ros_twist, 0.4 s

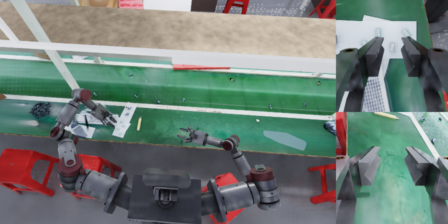R 421 -66 104, 39 78 -49, 91 -25 33, 34. L 462 416 92, -9 -44 -89, -98 18 1, 24. Camera -141 -7 1375, 49 3 -87, 7 -100 1

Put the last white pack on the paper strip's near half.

right_twist: {linear: {x: 0.000, y: 0.000, z: 0.000}, angular: {x: 0.00, y: 0.00, z: 0.00}}
right_gripper: {position: 0.036}
left_twist: {linear: {x: -0.001, y: -0.002, z: 0.010}, angular: {x: 0.00, y: 0.00, z: 0.00}}
left_gripper: {position: 0.025}
